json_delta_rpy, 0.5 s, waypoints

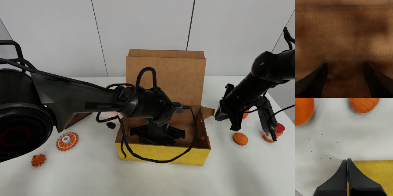R 354 -255 79, 17 18 -97, -96 23 -13, 0. L 305 -43 15, 18 -2 -98, -9 -100 0, 60. Camera 15 -16 491, 73 1 -68, -1 -100 -2

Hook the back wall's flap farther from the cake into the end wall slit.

{"right": {"position": {"x": 42.1, "y": 12.9, "z": 9.6}, "rotation": {"roll": 0.0, "pitch": -1.1, "yaw": 0.3}}, "left": {"position": {"x": -12.1, "y": 12.6, "z": -24.5}, "rotation": {"roll": 3.0, "pitch": 2.9, "yaw": 0.4}}}
